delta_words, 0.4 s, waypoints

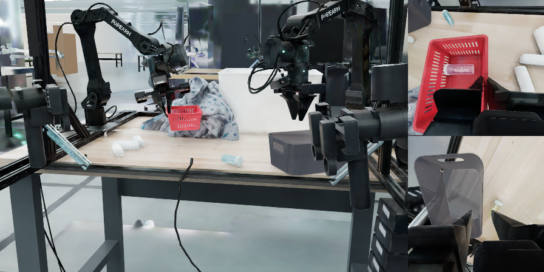R 259 191 1079, 3 99 -10, -32 11 94, 32. L -116 217 1262, 23 85 -47, -97 21 -11, 3. Camera 316, 0 22 97, 100 0 0

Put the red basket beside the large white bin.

R right 0 tipaway 0 close 1 L right 65 up 59 near 14 ccw 14 tipright 1 close 3
